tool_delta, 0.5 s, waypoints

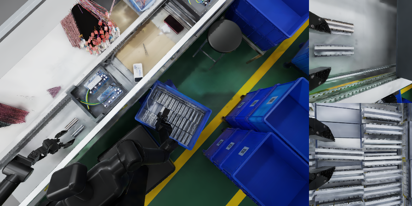R 87 1554 21, 17 94 30, 87 0 -50, 28. L -597 1128 -130, 45 77 44, 71 -1 -71, 41. Camera 1828, 0 100 9, 100 0 0

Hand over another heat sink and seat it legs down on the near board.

R504498484500500500472 L500500500500500500501
